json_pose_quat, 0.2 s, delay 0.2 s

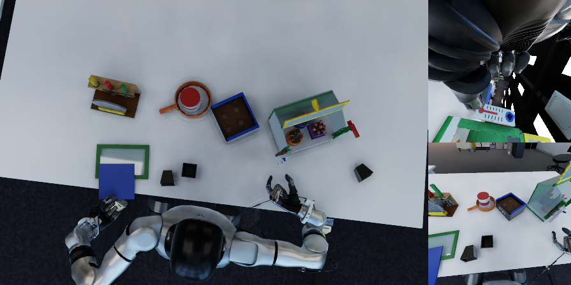R 219 -207 62, 95 29 7, 29 -96 3, 39, tips -14 -71 135, -14 -123 132, 0 -81 80, 14 -82 76, 29 -85 72. L 67 284 1, 89 -45 1, 5 7 -100, 11, tips -5 80 130, -8 104 129, -1 80 80, 14 84 74, 31 84 74. Camera 85 -33 1461, 14 3 -99, 20 -98 0
{"right": {"position": [0.219, -0.207, 0.062], "rotation": [0.098, -0.672, -0.112, -0.725], "gripper": 0.039, "thumb": [-0.014, -0.071, 0.135], "index": [-0.014, -0.123, 0.132], "middle": [0.000, -0.081, 0.080], "ring": [0.014, -0.082, 0.076], "little": [0.029, -0.085, 0.072]}, "left": {"position": [0.067, 0.284, 0.001], "rotation": [0.400, -0.343, 0.613, -0.589], "gripper": 0.011, "thumb": [-0.005, 0.080, 0.130], "index": [-0.008, 0.104, 0.129], "middle": [-0.001, 0.080, 0.080], "ring": [0.014, 0.084, 0.074], "little": [0.031, 0.084, 0.074]}}

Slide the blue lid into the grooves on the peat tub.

{"right": {"gripper": 0.040, "thumb": [-0.013, -0.072, 0.135], "index": [-0.014, -0.122, 0.132]}, "left": {"position": [0.069, 0.282, 0.001], "rotation": [0.397, -0.341, 0.612, -0.593], "gripper": 0.000, "thumb": [-0.004, 0.083, 0.129], "index": [-0.008, 0.101, 0.127]}}
